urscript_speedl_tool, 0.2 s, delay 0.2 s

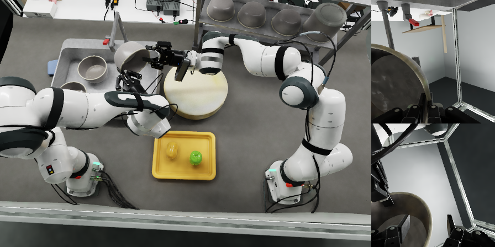R -159 799 621, -91 -40 -12, 35 -89 29, 60. L -278 854 574, -59 -10 80, -80 -10 -59, 8. Camera 1220, 1 94 35, 100 -1 0

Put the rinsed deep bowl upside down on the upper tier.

speedl(in_tool([-0.010, 0.002, 0.027, 0.00, 0.00, 0.00]), a=5) # right
rq_move(84) # right
speedl(in_tool([-0.002, 0.001, 0.001, -0.01, -0.01, 0.00]), a=5) # left
rq_move(255) # left
